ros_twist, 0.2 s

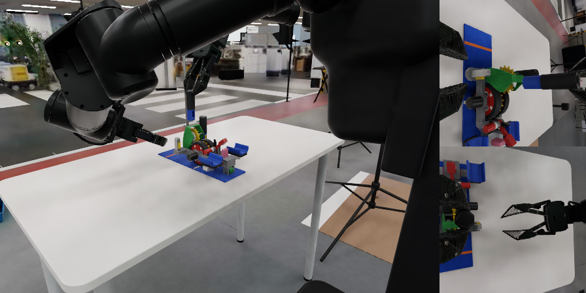R 496 25 245, 1 50 -87, 100 -3 -1, 27. L 511 143 110, 11 -87 -48, -99 -8 -8, 36. Camera -232 644 403, 65 -68 -34, -72 -70 0

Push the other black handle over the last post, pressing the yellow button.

right_twist: {linear: {x: 0.049, y: 0.108, z: -0.042}, angular: {x: 0.00, y: 0.01, z: 0.08}}
right_gripper: {position: 0.000}
left_twist: {linear: {x: 0.000, y: -0.090, z: -0.072}, angular: {x: -0.10, y: 0.26, z: -0.23}}
left_gripper: {position: 0.037}
